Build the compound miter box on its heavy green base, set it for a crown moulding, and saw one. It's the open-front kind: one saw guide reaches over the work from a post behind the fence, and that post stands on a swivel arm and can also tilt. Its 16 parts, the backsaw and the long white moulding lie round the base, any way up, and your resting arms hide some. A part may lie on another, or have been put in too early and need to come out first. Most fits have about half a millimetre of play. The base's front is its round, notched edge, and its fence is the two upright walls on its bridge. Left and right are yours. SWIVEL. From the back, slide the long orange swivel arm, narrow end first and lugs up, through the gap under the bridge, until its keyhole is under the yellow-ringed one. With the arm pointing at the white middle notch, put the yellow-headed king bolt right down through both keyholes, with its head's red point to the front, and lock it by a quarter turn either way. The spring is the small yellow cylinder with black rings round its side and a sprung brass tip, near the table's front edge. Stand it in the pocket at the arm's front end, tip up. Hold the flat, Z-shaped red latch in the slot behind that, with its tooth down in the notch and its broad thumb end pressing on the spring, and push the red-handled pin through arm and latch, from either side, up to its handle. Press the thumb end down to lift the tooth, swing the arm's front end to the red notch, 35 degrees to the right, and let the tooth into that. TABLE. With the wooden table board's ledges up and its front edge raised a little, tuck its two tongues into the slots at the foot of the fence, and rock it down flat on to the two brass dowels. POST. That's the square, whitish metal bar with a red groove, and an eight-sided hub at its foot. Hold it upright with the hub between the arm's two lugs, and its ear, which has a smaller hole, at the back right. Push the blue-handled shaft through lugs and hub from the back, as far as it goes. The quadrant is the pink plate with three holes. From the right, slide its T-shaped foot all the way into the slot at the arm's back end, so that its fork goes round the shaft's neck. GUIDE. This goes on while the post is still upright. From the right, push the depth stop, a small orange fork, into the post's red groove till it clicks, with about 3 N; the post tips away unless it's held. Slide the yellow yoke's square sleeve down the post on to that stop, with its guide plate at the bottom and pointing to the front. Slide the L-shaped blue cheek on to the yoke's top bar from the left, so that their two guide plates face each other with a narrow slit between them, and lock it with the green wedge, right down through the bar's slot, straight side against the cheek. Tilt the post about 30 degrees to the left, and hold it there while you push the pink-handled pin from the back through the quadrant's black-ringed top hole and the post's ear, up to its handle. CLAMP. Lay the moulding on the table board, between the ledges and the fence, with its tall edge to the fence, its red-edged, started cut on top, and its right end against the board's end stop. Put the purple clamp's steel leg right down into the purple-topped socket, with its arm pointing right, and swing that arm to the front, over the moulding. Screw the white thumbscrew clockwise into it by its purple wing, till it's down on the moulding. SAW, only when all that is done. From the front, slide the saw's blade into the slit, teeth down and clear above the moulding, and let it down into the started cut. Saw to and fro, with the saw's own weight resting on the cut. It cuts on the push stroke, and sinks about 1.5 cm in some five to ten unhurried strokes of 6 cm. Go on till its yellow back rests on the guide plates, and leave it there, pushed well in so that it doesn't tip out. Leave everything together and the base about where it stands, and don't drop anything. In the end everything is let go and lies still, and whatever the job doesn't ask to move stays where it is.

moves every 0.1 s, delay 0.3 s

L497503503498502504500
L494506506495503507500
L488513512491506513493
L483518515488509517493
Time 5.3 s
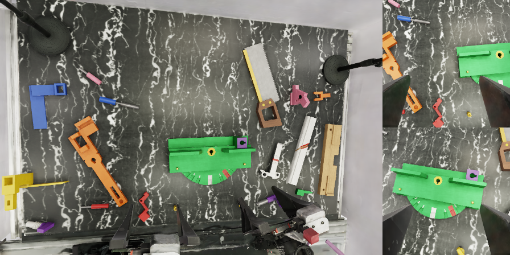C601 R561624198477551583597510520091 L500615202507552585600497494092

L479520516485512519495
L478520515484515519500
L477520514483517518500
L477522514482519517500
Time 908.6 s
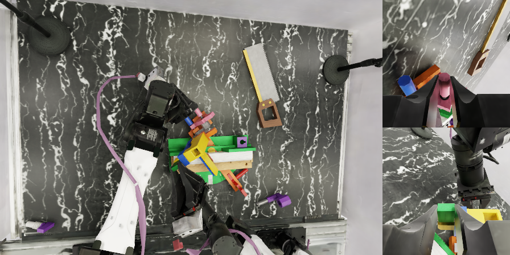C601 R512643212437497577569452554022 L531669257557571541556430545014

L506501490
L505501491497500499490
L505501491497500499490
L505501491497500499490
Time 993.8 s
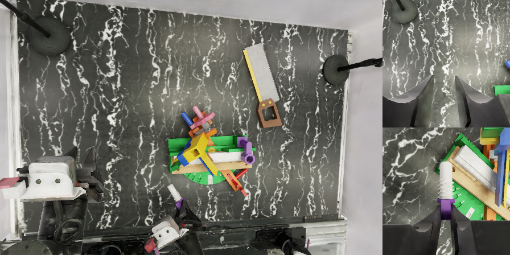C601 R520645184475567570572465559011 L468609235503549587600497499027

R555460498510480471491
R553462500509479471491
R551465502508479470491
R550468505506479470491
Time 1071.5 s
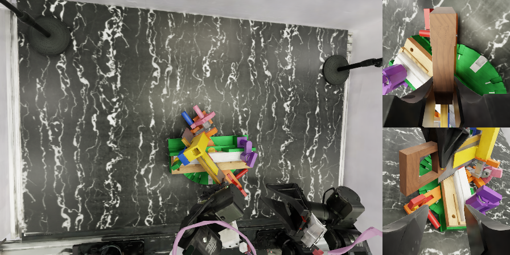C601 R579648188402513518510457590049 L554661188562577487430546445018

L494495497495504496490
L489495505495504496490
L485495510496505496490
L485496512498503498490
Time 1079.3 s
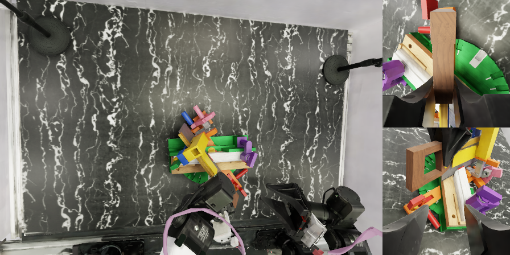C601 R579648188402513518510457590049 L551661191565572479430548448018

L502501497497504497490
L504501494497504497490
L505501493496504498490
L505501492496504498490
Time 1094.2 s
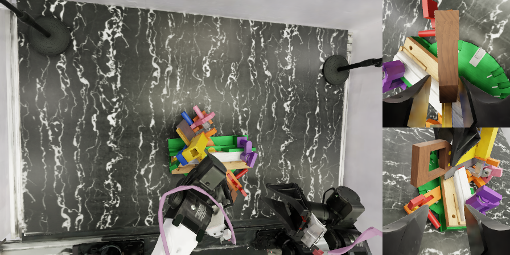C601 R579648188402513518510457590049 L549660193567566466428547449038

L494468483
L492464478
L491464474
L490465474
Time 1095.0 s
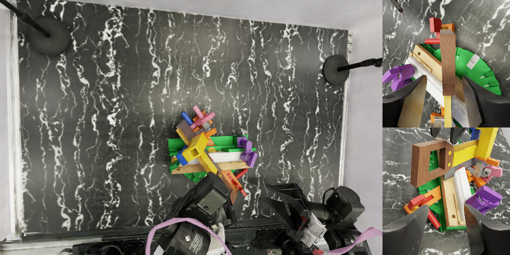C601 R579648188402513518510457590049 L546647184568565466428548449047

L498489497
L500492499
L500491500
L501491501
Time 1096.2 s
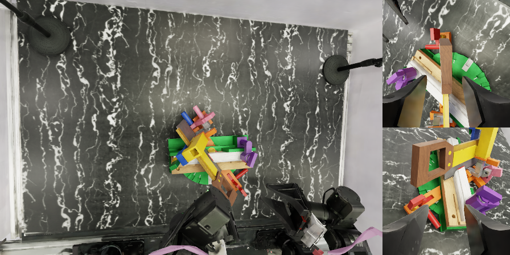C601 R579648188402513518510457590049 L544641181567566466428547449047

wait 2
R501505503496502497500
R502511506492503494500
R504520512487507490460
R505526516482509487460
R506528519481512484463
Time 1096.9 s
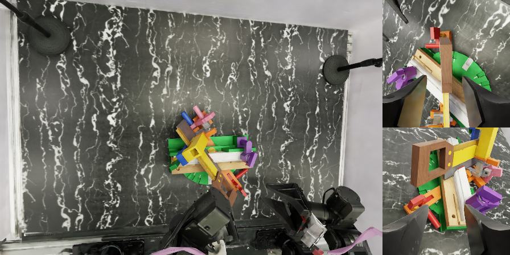C601 R580649188403514518511458590049 L544641181567566466428547449047

R507528522481514483491
R509528524482516483500
R510527525483517483500
R511527527484519483500
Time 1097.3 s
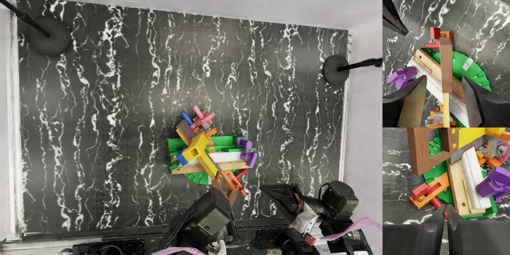C601 R581657190406529521514476596000 L544641181567566466428547449047

R511525528486520483500
R510525528487522483500
R509523527489522484500
R508515525494518488500
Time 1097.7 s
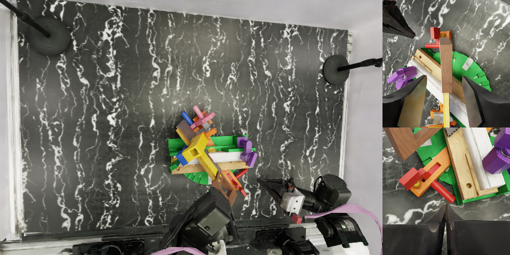C601 R583666193415547525524493597000 L544641181567566466428547449047

R506511524497517490500
R504508523499515492500
R501507521500513493500
R501504519502510495500
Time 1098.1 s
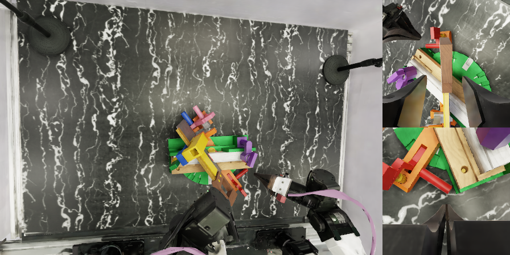C601 R585674195426561529539503592000 L544641181567566466428547449047

R500503516503508496500
R499502514504507497500
R497504511503506498500
R496506509503506498500
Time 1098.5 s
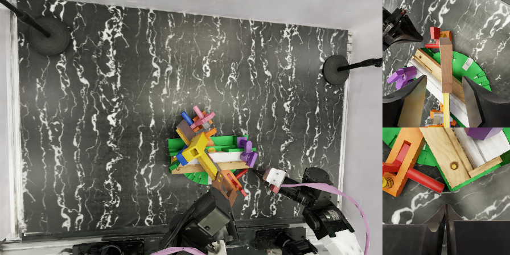C601 R585677197433566532546504588000 L544641181567566466428547449047

R497508506502505498500
R498507505502504498500
R500504506503504499500
R500502507503503499500
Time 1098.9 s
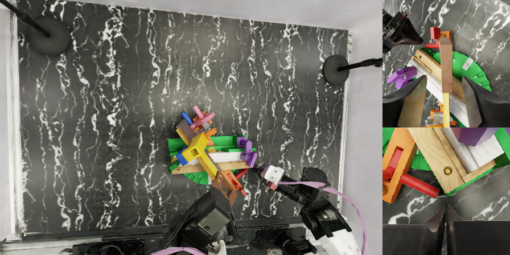C601 R584678198435567535549503587000 L544641181567566466428547449047

R500501507503503499500
R500500507503502499500
R500500507503502499500
R500500506503501499500
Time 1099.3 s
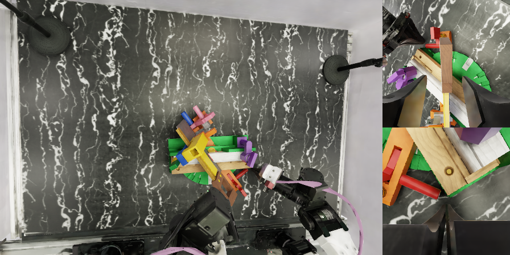C601 R584679198436568535551503586000 L544641181567566466428547449047

R500501504
hold
hold
hold
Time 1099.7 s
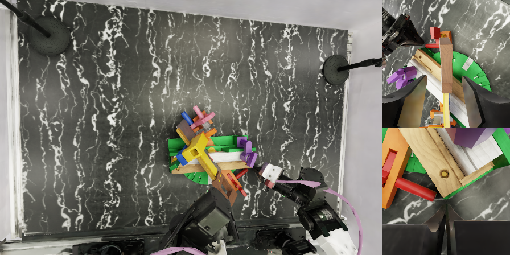C601 R583678200437568538552501585000 L544641181567566466428547449047

hold
hold
R506496501500500500540
R511492504500500500540
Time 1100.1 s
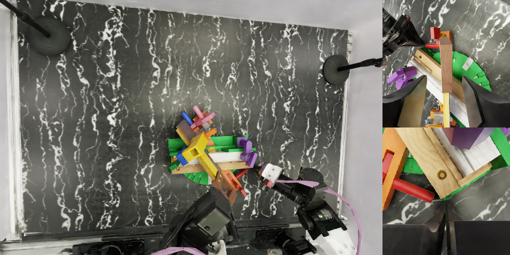C601 R584679200437568538552500585000 L544641181567566466428547449047

R520486508499500500540
R527479512500499501513
R527472516501498502509
R525471513501496502500
R514480504500495502500
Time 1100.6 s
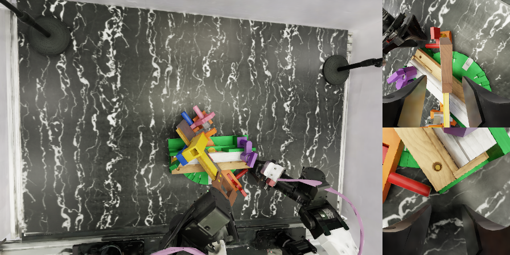C601 R588678201439569539555501584047 L544641181567566466428547449047

R505488498499494502500
R498494495498495502500
R497494497499496503500
R497492499500497503500
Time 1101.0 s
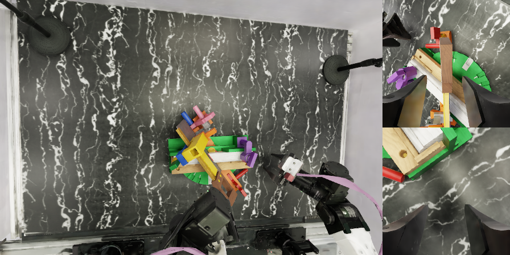C601 R595672205440569541555499584050 L544641181567566466428547449047

R497492501500497503500
R498492501500497502500
R499493502
R500497501
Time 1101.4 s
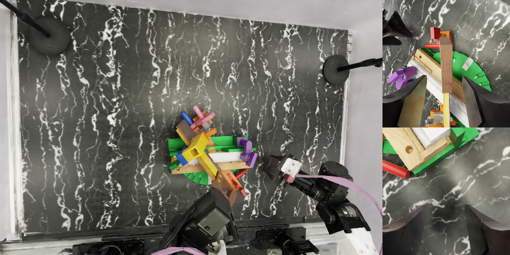C601 R595672204438569538553501585050 L544641181567566466428547449047

hold
hold
hold
hold
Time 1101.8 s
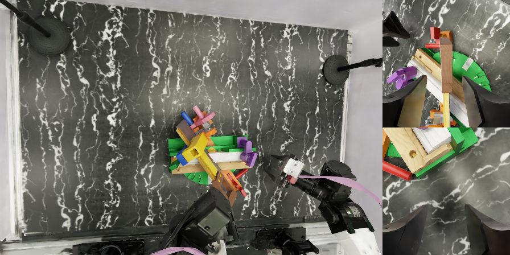C601 R594671204436568537551501586050 L544641181567566466428547449047

hold
hold
hold
hold
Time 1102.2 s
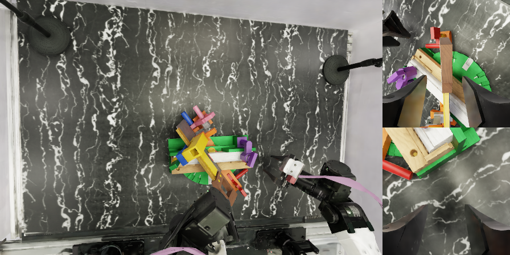C601 R594671204436568537551501586050 L544641181567566466428547449047

hold
hold
hold
hold
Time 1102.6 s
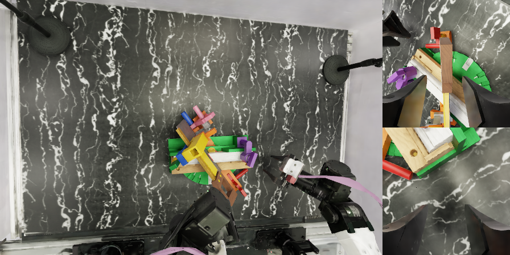C601 R594671204436568537551501586050 L544641181567566466428547449047

hold
hold
hold
hold
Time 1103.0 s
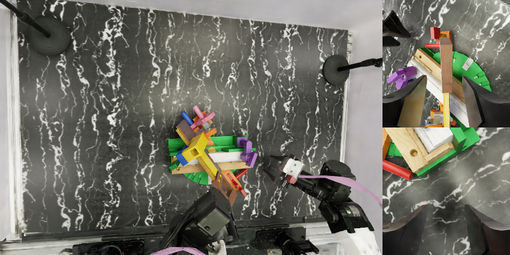C601 R594671204436568537551501586050 L544641181567566466428547449047

done
